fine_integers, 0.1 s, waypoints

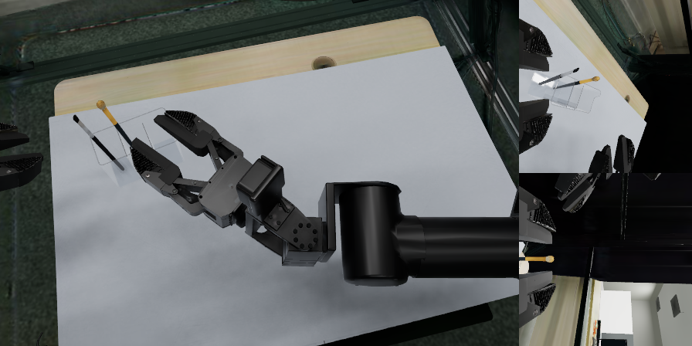R 483 113 196, 76 65 5, 65 -76 1, 34. L 510 288 176, 36 -76 -55, -86 -50 12, 34. Camera 169 34 718, 40 -9 -91, -22 -98 0
48305,11270,19607,-17599,-6612,-18629,3382,50960,28756,17650,20756,-11097,10243,3368

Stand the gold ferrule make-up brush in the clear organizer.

done
